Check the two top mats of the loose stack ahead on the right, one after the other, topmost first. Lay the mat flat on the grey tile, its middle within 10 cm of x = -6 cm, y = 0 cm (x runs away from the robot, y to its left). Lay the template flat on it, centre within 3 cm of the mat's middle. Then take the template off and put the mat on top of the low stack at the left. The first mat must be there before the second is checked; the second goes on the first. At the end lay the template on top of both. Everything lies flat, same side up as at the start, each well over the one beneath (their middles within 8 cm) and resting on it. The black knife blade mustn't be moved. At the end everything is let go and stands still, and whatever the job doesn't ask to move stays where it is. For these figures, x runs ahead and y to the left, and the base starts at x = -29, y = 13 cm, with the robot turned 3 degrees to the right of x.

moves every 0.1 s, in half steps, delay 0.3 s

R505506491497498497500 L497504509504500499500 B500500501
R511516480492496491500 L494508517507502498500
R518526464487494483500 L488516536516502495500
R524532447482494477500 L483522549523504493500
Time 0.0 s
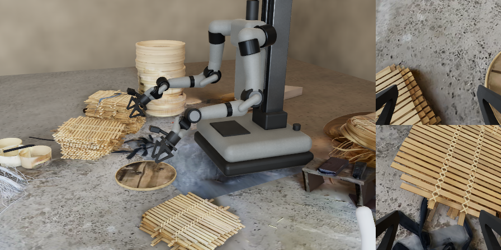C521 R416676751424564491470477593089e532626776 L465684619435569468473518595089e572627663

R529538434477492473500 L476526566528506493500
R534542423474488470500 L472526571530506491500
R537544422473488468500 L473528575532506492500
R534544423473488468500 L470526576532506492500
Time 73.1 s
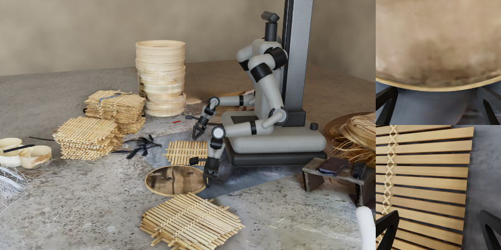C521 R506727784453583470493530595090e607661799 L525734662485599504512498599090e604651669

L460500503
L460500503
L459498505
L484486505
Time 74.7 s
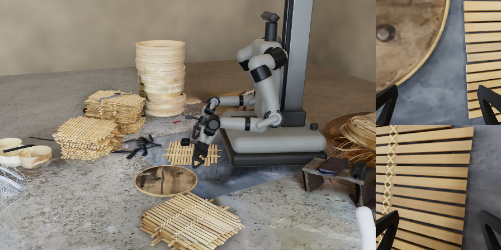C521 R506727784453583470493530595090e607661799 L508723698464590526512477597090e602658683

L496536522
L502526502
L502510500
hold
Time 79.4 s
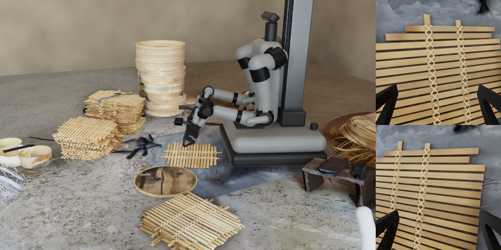C521 R497708772453583470493530595090e598662791 L495707727455583535514468594090e595661700

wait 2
R502510502 L505510490
R506520504 L507520483
R511532507 L512534473
R517544509 L514540471
R523552512 L517544467
R521550512 L517544467
R519548512 L516542469
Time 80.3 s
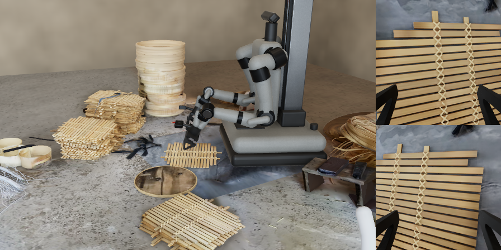C521 R498710772452582470493531595090e599662792 L496711722455583533513469594090e596660697

R521550512 L516542469
R521550514 L518542469
R521548514 L518542469
R517540511 L516536475
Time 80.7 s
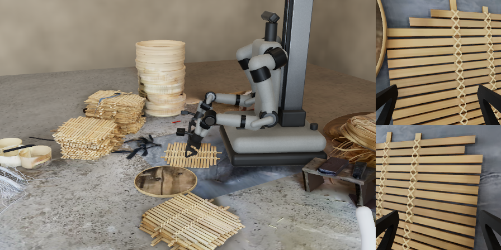C521 R500717774452582469493531595090e602662793 L499718716455583533513469594090e599660693

R515536509 L512530479
R510524507 L507516489
R508514505 L504508496
R504508502
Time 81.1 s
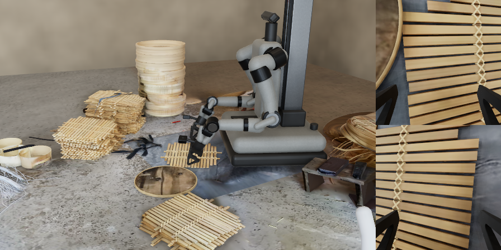C521 R503724775452582469493531595090e604662795 L501725710456583534513469594090e601660690

R504508502 L500502504
R504506502 L502502504
R504508502 L502502504
R504506500
R502506500
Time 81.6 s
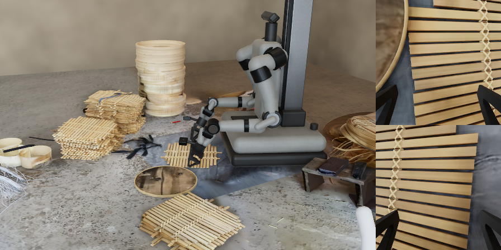C521 R503726776452583470493531595090e604662795 L502726708456583534513469594090e601659689

R502504500
hold
hold
hold
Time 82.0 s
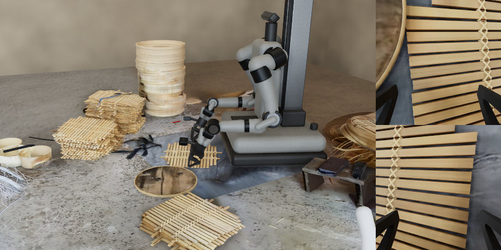C521 R504726776453583470493531595090e604662795 L502727709456583534513468594090e601659689

R500504500 L500504500
R500504500 L500504500
R500504500 L500504498
hold
R500516500 L500516500
R500518500 L500520500
R500514500 L500516500
R496506500 L496506502
R498508500 L498508502
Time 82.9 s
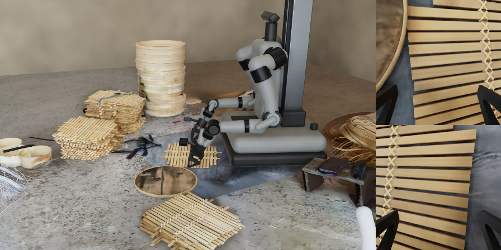C521 R504728777453583470493530595090e604662795 L502728708455583534513468594090e601659689

R498508500 L498510504
R498508498 L496508504
R498508498 L498506504
R498510498 L498500504
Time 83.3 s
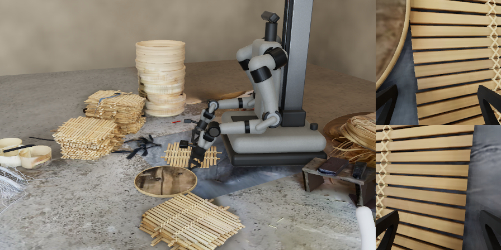C521 R505730777453583470494530595090e604662796 L503730708456583534513469594090e601659689

R498506498 L500498504
R500500498 L498496504
R500496498 L498500504
L498504504
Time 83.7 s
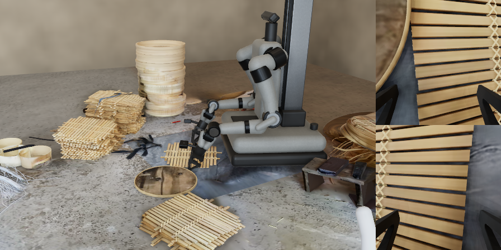C521 R505731777453583470494530595089e605662796 L503730708456583534513469594089e601659689

R498500500 L500508504
R498502500 L498510504
R498504500 L500508504
L500510504
R498504500 L500504504
L500502502
L500500502
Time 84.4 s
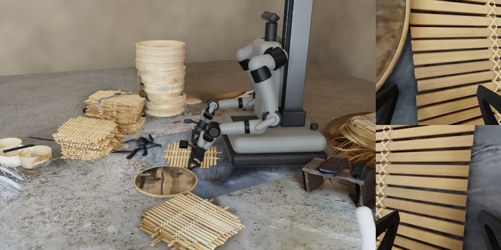C521 R505731777453583470493530595089e604662796 L503730708455583534513469594089e601659689

R500500500 L500500500
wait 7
R496498496 L502500506
R497498492 L501500510
R495498484 L501498516
R496500474 L500500524
R494498473 L500502526
R496500478 L502504522
R497500468 L504504526
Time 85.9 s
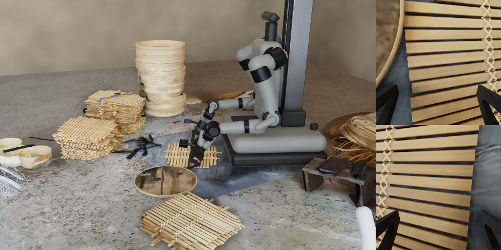C521 R505730775453583470493531595089e604662795 L502730710455582535514468594089e601660689

R497498456 L505504539
R498498450 L506502547
R498496444490498499500 L508502555
R498494444488496499500 L508500553508504499500
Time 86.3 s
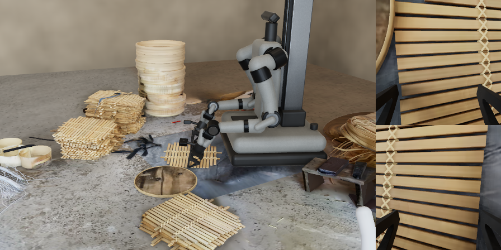C521 R504731773453584474494527596089e604662793 L502730712454583531512471595089e601660692

R500494446486494501500 L508500553510504499500
R494482445484494501500 L502488552512506499500
R490472447484494501500 L498478552512506499500
R480444446484494501500 L484448551512506499500
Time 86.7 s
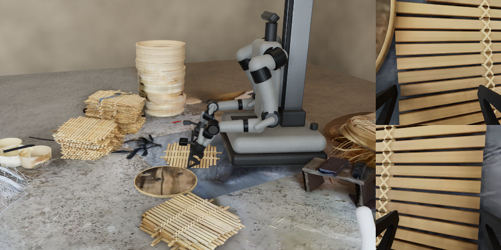C521 R504731773453585478496523597090e603662791 L501730712454584527511475596091e601660694

R468414445484496503500 L472420550514506501500
R456396444484496505500e471504466 L464404551516506503500
R454394444482496505500e465502461 L464402551516506503500
R468418447484496503500 L476424552516506501500
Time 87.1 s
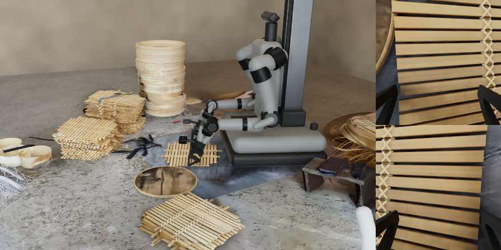C521 R502725772455586478496522597090e601662790 L500724712456586526510476597091e599660694

R476438448484494503500 L484444553516506501500
R488464449484492503500 L496470554516508501500
R494478449484492503500 L500484554516508501500
R498486450484494503500 L504492554516508501500
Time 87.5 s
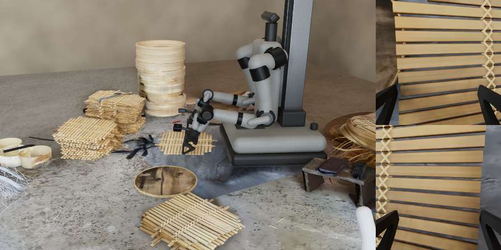C521 R496711771454586479497523597090e597662786 L494710711454585525509477597091e594660695

R498486450484494503500 L504492554516508501500
R496486450484494503500 L502490554516508501500
R496484452484492503500 L504492554516508501500
R496484450484492503500 L504492554516508501500
R498486450484492503500 L504492554516508501500
R498486450484492503500 L504492554516508501500 B503501506
R498486450484492501500 L504492554516508499500 B506503512
R498488450484492501500 L504492554516508499500 B509505517
R498486450484492503500 L504492554516508501500 B511506518
R498486452484494503500 L503492555516508501500 B512507518
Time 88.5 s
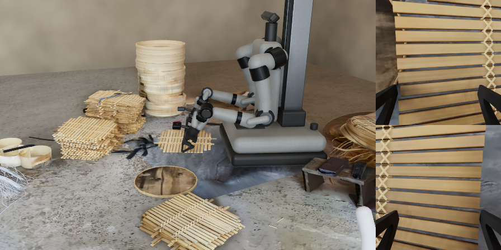C521 R495709771453586479497522597090e595662785 L493708711454585525509477597091e593660695

R499488450484492502500 L502492555516508502500 B512507518
R500486450484492502500 L502492555516508502500 B512507518
R500486450484492502500 L501492555516508502500 B512507518
R501486450484492502500 L501492555516508502500 B512507518
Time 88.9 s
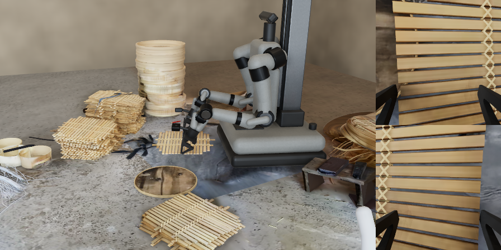C521 R492709766454586477493522597090e591662784 L492708705453585523506477597091e593660693

R501486450484492502500 L500494555516508502500 B512507518
R502486450484492502500 L500494555516508500500 B512507518
R502486450484492501500 L501494555516508501500 B512506518
R502486450484492501500 L499492555516508503500 B512506518
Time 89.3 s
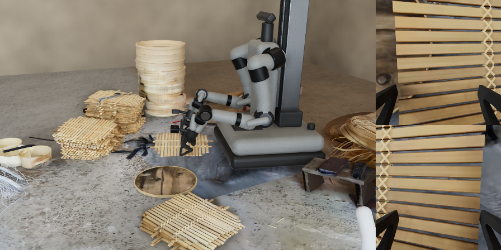C521 R488709759455586475489522597090e587662781 L491708699452585521502477597091e592660690

R503486450484492501500 L498492555516508503500 B512506518
R503486450484492501500 L498492555516508503500 B512507518
R504486450484492501500 L497492555516508503500 B512507518
R504486450484492501500 L497494554516508503500 B512507518
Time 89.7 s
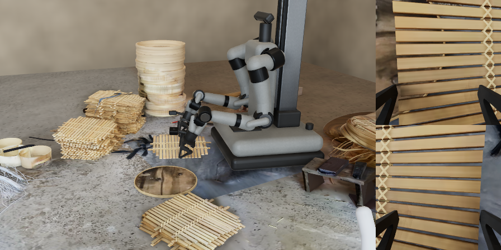C521 R485709753456586474486522596090e583662778 L489708693452585520498477597091e591660688

R505486450484492500500 L496494554516508501500 B512507518
R505486450484492500500 L498494555516508502500 B512507518
R506486450484492500500 L495492554516508504500 B513507518
R506486450484492500500 L495492554516508504500 B513507518
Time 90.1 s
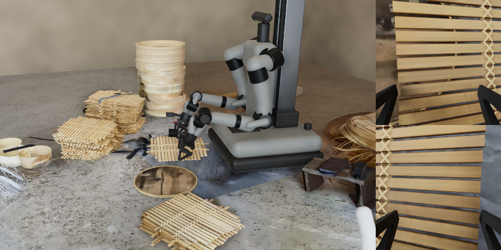C521 R482709746457586472482522596090e578662775 L489708686451585518494477597091e590660685

R507486450484492500500 L494492554515508504500 B513507518
R507486450484492500500 L494492554515508504500 B513507518
R508486450484492500500 L493494554515508504500 B513507518
R508486450484492499500 L493494554516508503500 B513507518
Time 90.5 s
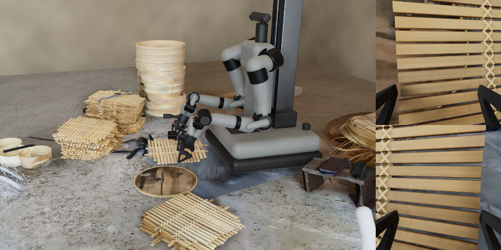C521 R479709739458586470478522595090e574662772 L488708680450585516491477597091e589660682

R509486450484492499500 L494494555516508503500 B513507518
R509486450484492499500 L492492554515508505500 B513507518
R510486451484492499500 L491492554515508505500 B512507518
R510486451484492499500 L491494554515508505500 B512507518
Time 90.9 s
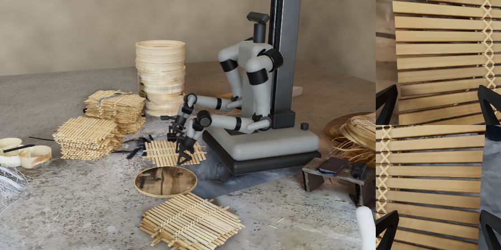C521 R476709732459586469475522594090e570662768 L487708673450585514487477596091e589660680

R511486451484492499500 L490494554515508505500 B512507518
R511486451484492498500 L490494554516508503500 B513507518
R511486451484492498500 L491494554516508504500 B513507518
R512486451484492498500 L489492553515508506500 B513506518
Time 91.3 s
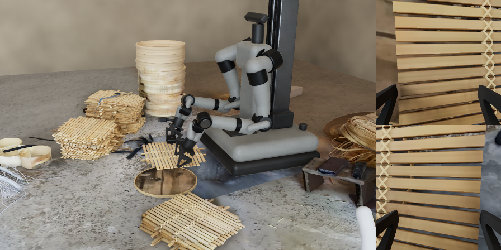C521 R473709725461586467471522593090e566662765 L487708666449585512483477596091e588660677

R512486451484492498500 L488492553515508506500 B513506518
R511486451484492498500 L488492553515508506500 B513506518
R513486451484492498500 L487494553515508506500 B513507518
R514488452484492498500 L487494553515508506500 B513507518
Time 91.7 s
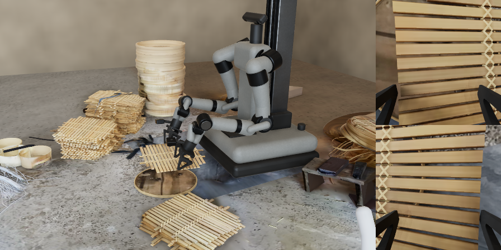C521 R471709717462586466467522592090e562662761 L487708659449585510479477595091e587660674

R514488452484492497500 L488494554515508504500 B513507518
R515486452484492497500 L487494553515508505500 B513507518
R515488452484492497500 L485494552515508507500 B513507518
R516488452484492497500 L485492552515508507500 B513507518
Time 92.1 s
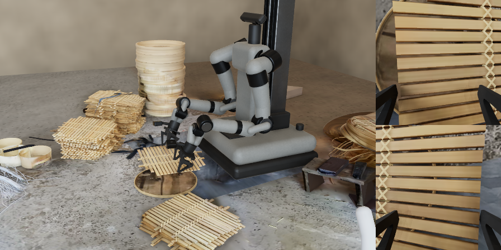C521 R469709710463586464464522591090e559662757 L487708653448585508476477594091e587660671

R516486452484492497500 L484494552514508507500 B513507518
R517486452485492495500 L484494552515508505500 B513507518
R517486453485492495500 L485494553515508505500 B513507518
R517488453484492496500 L483492552514508507500 B513507518
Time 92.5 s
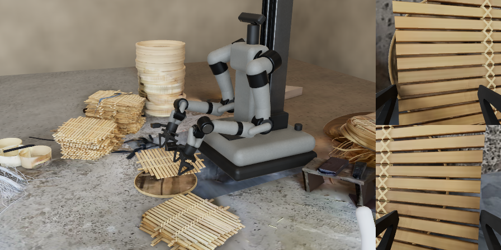C521 R467709703465586463461522589090e555662753 L488708646448585506473477593091e587660668

R518488453482494495500 L482492552514508507500 B513506518
R520488454482494495500 L482492551514508508500 B513506518
R519488453484492496500 L481494551514508508500 B513506518
R517486452484492496500 L481494551514508508500 B513507518
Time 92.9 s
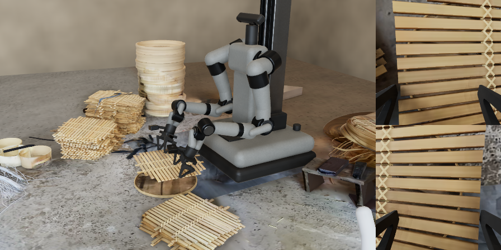C521 R466709695466586462457522588090e552662749 L488708640448585504469477592091e587660665

R518486453484492496500 L482494552515508506500 B513507518
R520488454484492495500 L481494552515508506500 B513507518
R521488454484492495500 L479494550514508508500 B513507518
R521488454484492495500 L479494550514508508500 B513507518
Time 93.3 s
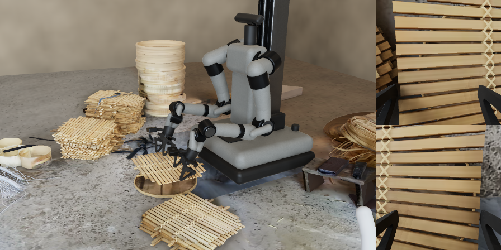C521 R465709688468586460454522586090e548662745 L489708633448585502466477591091e586660663

R521488454485492493500 L478494550515508507500 B513507518
R522488455485492493500 L479494551515508507500 B513506518
R522488455483492494500 L477492550513508509500 B513506518
R523486455483494493500 L477492549513508509500 B513506518
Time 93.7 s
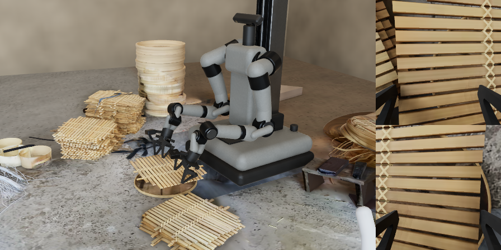C521 R464709680469586459451522584090e545662741 L491708627448585500462477590091e587660660

R525488456485492494500 L476494549513508509500 B513507518
R524488455485492494500 L476494549513508509500 B513507518
R524486456485492494500 L477494550514508508500 B513507518
R524486456485492494500 L476494550514508508500 B510505512
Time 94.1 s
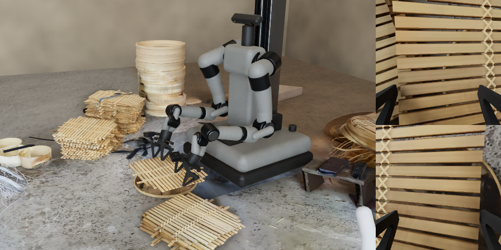C521 R463709673471586458448522582090e542662736 L492708620448585498459477588091e587660657

R525488456486492492500 L474494548513508509500 B507503507
R525486456485492494500 L474494548513508510500
R525488456485492494500 L474494548514508508500
R527488458486492492500 L475494549514508508500
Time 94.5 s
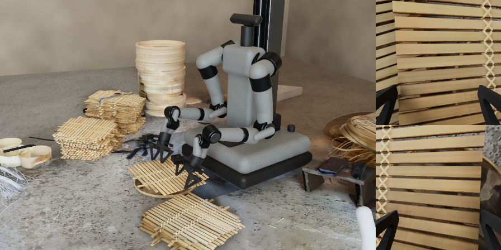C521 R463709666472586457445522580090e540662732 L494708614448585496456477587091e587660654

R525488457486492492500 L474492548513508510500
R532488441483492492500 L480492533513506510500
R538488426485490494500 L488494519513506510500
R550486395485486494500 L503496492513502510500
R539486412486488492500e499498464 L496494509513506510500e510498487
R542482401484488491500 L497494500513506510500
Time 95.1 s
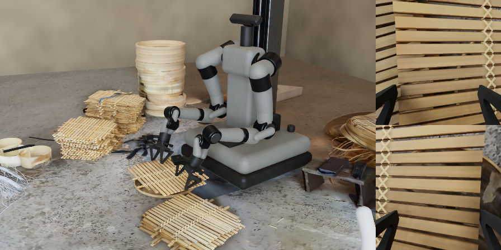C521 R464709664472586457444523580090e540662731 L494708612448585496455477586091e587660653

R532484424485492494500e499498472 L485494519514508511500e507498488
R537484435485492493500e497500488 L482496527513506510500e502500494
R524486458488494493500e492500501 L470496550514510511500e496502505
R548490411486486492500 L495498504513504510500
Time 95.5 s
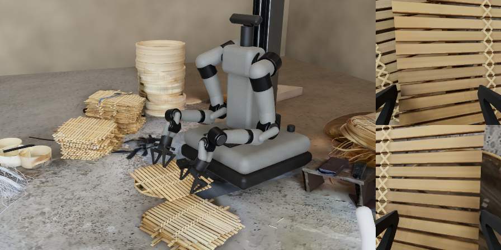C521 R467709654474586455442523578090e539662726 L500708603448585494452477585091e590659650

R546488410486486492500e491496473 L495498504513504510500e507498488
R543482427484488491500e493498482 L485498519511506508500e503498492
R542482411486490492500 L488494506513506512500
R544484413486490492500e489494472 L491496506513506510500e507496485
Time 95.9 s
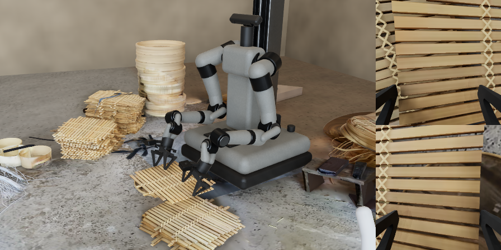C521 R469710648475586455440523577090e537661724 L503708598449585493450476583091e591658648

R543480427484490491500e489496484 L484496518511506508500e503498492
R543480410486488492500 L486496505513506512500
R563482365488482493500 L515500461513500513500
R582478329484480491500 L533502427512496511500
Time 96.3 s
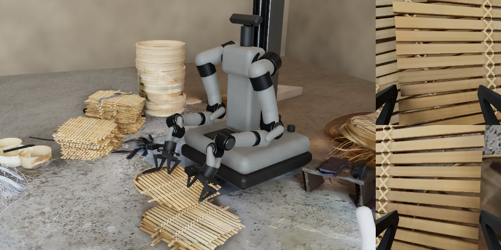C521 R473710640477586454438524575090e535660719 L508709591449586492448477582091e594657644

R574468328483482492500 L526496429510498510500
R568468333485484494500 L519496434512498511500
R573468334488482493500e500442387 L519498432510498513500
R569474346488484493500e502436391 L512506441510500513500
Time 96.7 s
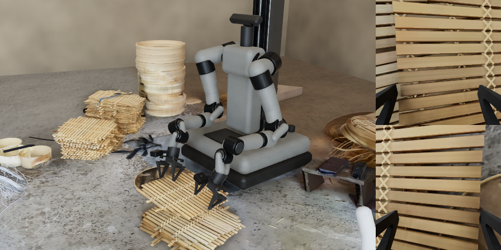C521 R479711621480586453434524571090e532656709 L518710575450586489443476578091e596653637

R567478355483486490500 L508512446509500512500
R554500403486488489500 L485528484509504512500
R540512440487492490500 L465540516509506512500
R529510462489494492500 L454536538510508513500
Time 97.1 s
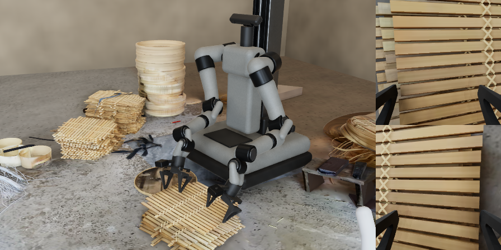C521 R487711598482586451428523566090e529646691 L529711555450586486437476574091e597647628

R531500469490494490500 L453524542510508513500
R522486471489494492500 L458504528507510513500
R514484478489496492500 L464498520507510513500
R503488492489496492500 L481496508509508512500
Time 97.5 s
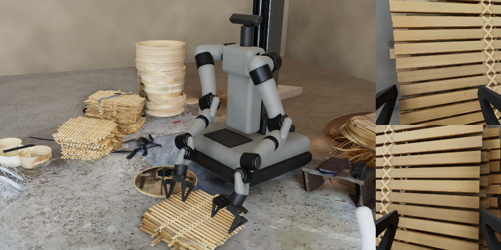C521 R489717592485585450427524564090e525640685 L533718551451586485436476573091e596645625

R495494506492496491500 L496494495506506509500
R488496519495498494500 L509486482504504505500
R477490527 L520480470
R473456525500502500500 L523450477498502499500
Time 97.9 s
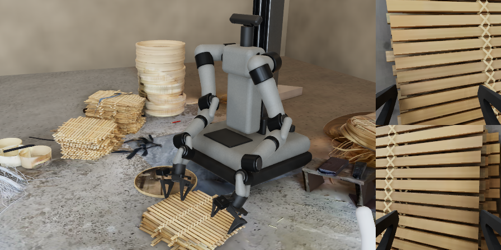C521 R488716592487584447426528561090e525641687 L532718551447584489439471574091e596644624

R477426520500504500500 L518426493498502496500
R443428535498514503500e528518509 L527450513498508483500
R412448553495524504500e521516509 L549496522499512469500
R395470571498528503500 L563524530499512462500
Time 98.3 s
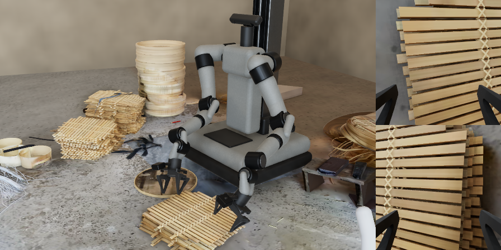C521 R484710597489583446427530561090e525645691 L534711548446584492441469575090e598641621

R401474570499526502500 L563524533496512462500
R398468568498526503500 L559514525495514464500
R393460567496528505500 L560516523495514464500
R405460556496524505500e490490487 L555514520495512466500
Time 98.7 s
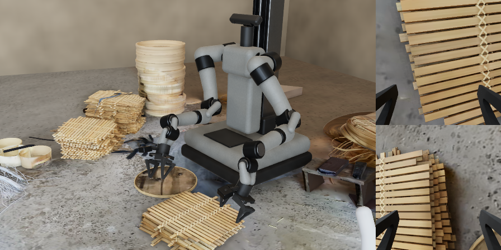C521 R467699607479581446436530571090e528648693 L542708553461592496443480579090e604638620

R415466549496520505500e489488484 L547510518495510471500
R444474528496514502500 L536508509496506479500
R461476515498510503500 L525504504497504485500
R482484504 L518502499497502490500e504488491
